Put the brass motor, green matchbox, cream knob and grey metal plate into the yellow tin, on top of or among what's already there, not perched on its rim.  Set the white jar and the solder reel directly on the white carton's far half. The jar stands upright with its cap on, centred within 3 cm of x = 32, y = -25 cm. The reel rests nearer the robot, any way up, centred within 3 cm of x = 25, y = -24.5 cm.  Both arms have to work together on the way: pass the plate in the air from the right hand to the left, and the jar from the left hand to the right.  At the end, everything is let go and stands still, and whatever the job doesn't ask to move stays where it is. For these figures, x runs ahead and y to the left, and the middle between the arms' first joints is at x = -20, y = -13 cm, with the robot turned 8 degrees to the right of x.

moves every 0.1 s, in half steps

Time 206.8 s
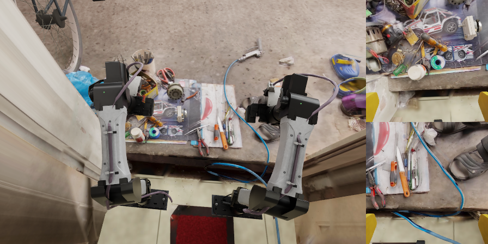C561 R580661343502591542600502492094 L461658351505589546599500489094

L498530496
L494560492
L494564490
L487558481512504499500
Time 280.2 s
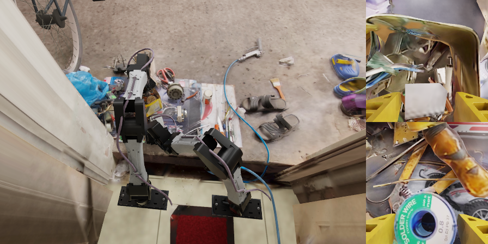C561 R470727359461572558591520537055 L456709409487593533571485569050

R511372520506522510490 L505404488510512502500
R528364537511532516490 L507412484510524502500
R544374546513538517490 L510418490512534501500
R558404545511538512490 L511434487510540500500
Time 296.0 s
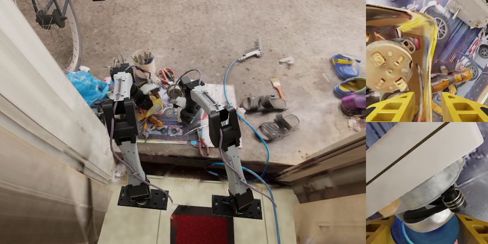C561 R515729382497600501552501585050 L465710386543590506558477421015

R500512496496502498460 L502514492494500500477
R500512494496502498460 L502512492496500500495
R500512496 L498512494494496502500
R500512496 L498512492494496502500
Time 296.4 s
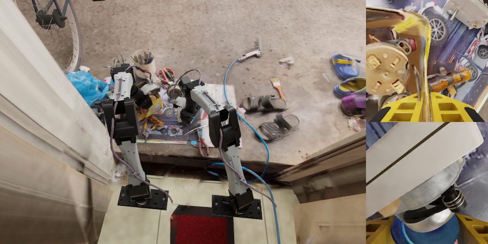C561 R515729382497600501552501585050 L466710386544590505556477420004

R500512496 L498512492494496502500
R500512494 L498512492494498502498
R500512496 L498512490494498502498
R500512496 L498512492494498502498
R500512496 L498512492494496502498
R500512496 L498512492494496502498
R500512496 L498512492494498502498
R500512496 L498512492494498502498
R498512496 L498512492494496502498
R500512496 L498512494
R500512496 L498512492494498502498
R498512496 L498512492494498502498
R500512496 L498512494
R500512496 L498512494
R500512496 L498512494
R500512496 L498512494
R500512496 L498512494
R500512496 L496512494
R500512496 L498512494
R500512496 L498512494
R500512496 L498512494
R500512496 L498510494
R498512496 L498510494
R498510496 L498510494
R500512496 L498510494
R500510498 L496510494
R502484498502500502490 L498490496500498502498
R504456498506500504490 L500468498506498504498
R512440493511502512490 L500460502508498504498
R518422493519502519490 L498452506508498504498
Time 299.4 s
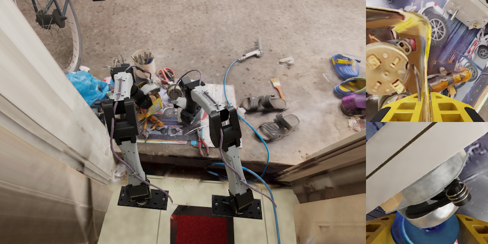C561 R516728380496600501553502585050 L466710386544590505556477421004

R526412499527504531490 L497452514510498506498
R526404509536504538490 L495450524512496505498
R529408513538504542490 L492454536516494507498
R529420513536502542490 L490458547518494507498
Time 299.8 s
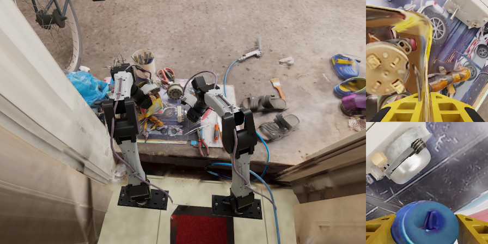C561 R521722382479596517559499580050 L465710386543590503556476421004

R529434515536500542490 L489462559520492509498
R529440515534498542490 L485466569524490509498
R529444517534498542490 L482472579529488511498
R527444521536496544490 L480476583531488513498
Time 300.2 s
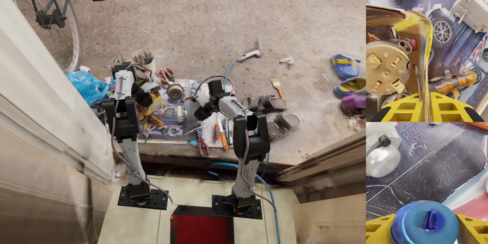C561 R529720387462586533564499577050 L465711390542591505559477423004

R523444521538496544490 L478478583531488513498
R523444521538496542490 L474482583531490513498
R519448521538496542490 L474484581531492513498
R515452523538498542490 L476486579531492513498
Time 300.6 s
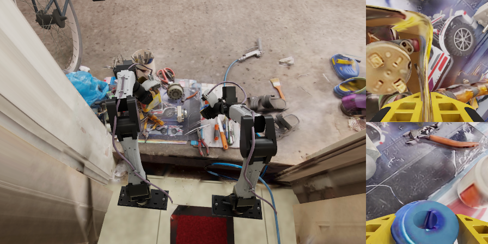C561 R535720393447569550567497574050 L464714397537592512563484424004

R509464518536498542490 L477482573529492511498
R502482510528498541490 L479482571526490507498
R496500498516498533490 L481476563524492505498
R492514490501496522490 L483474559524492505498
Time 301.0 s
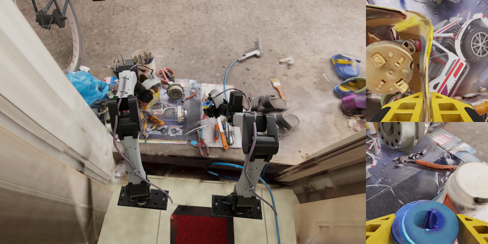C561 R537719397438549561569497573050 L463716401534593516565490424004

R492508494499496514490 L483474555524492503498
R494496502504496510490 L482474553522492503498
R496492504508498508490 L482472549522494501498
R498492504508498506490 L484470547522494501498
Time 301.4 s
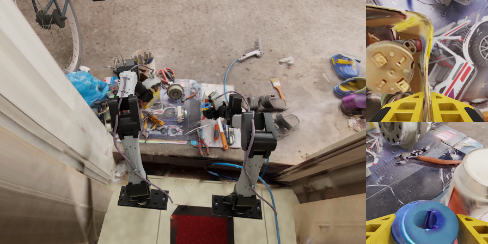C561 R536723397435547560568500573050 L463717403532593519566492425004

R498496504506498504490 L484472547522494501498
R500498504 L482472549522494501498
R500490502506500504490 L484470543520494501498
R500480504508500504490 L484468541520496501498
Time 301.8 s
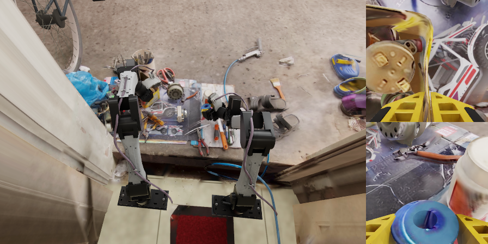C561 R536725398435546560568501573050 L462718404531593520566494426004

R500476502506498502490 L484468539518496499498
R500480500 L484468539518496499498
R500480500 L486468541520496499498
R500476502508498502490 L486468541520496499498
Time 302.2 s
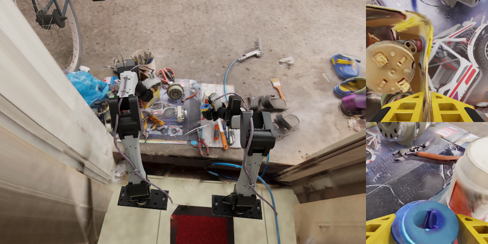C561 R536725398435546560568501573050 L462718404531593520566494426004

R500478502506498502490 L486468539518496499498
R500478502506498502490 L484468539518496499498
R500476502506498502490 L484468539520496499498
R500478502506498502490 L486468541520496499498
R502478502506498502490 L484468539518496499498
R500478502506498502490 L484468539518496499498
R500478502506498502490 L486468539520496499498
R500478502508498500490 L484468541520496499498
R500478502508498500490 L484468539518496499498
R500478502506498502490 L486468539518496499498
R500478502506498500490 L486468541520496499498
R500478502506498500490 L484468541520496499498
R500478502508498502490 L484468539518494499498
R500476504508498502490 L486468539518496499498
R500476502508498500490 L486468539520496499498
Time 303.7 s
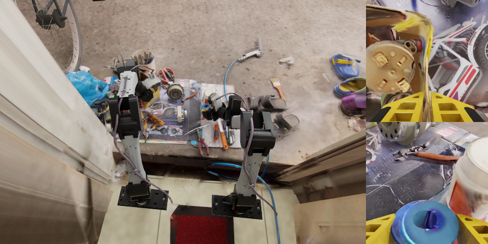C561 R536725398435546560568502573050 L462718404531593520566494426004

R500478502506498500490 L486468541520496499498
R500478502506498500490 L486468539518496499498
R500476502508498500490 L486468539518496499498
R500476504508500500490 L484468539520496499498
R500476504508500500490 L486468539520496499498
R500484506506498500490 L482470545518496499498
R500490508504498500490 L480472553516496499498
R500492508 L479474559514496499498
R500488510 L477476559514496499498
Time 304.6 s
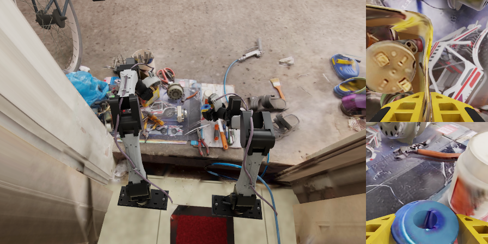C561 R536726397434546559568503573050 L462718407531593519567493426004

R500492508504500500490 L477476555514496499497
R500494508 L476478553514496499497
R500496508 L478478545514496499497
R500500506 L480478539516496499497
